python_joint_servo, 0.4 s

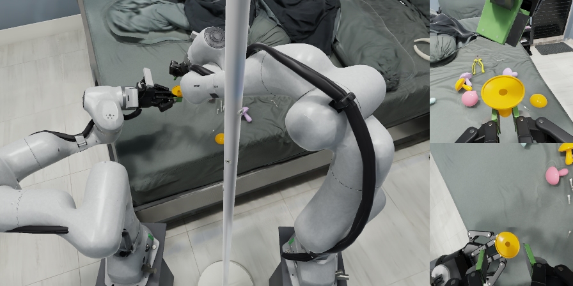R joints 34 9 7 -120 4 161 45, 528 152 289, 37 38 -85, -3 -91 -42, 56. L joints 95 89 -75 -143 34 158 73, 526 180 193, 32 -90 -31, -94 -34 3, 21. Camera -313 -7 1138, 55 3 -83, 4 -100 -1
right.servo_j([0.593, 0.163, 0.123, -2.096, 0.073, 2.815, 0.781])
right.gripper.move(0.056)
left.servo_j([1.665, 1.547, -1.302, -2.496, 0.587, 2.751, 1.272])
left.gripper.move(0.021)

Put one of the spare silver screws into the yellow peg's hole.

right.servo_j([0.668, 0.248, 0.061, -1.860, -0.052, 2.458, 1.114])
right.gripper.move(0.069)
left.gripper.move(0.000)
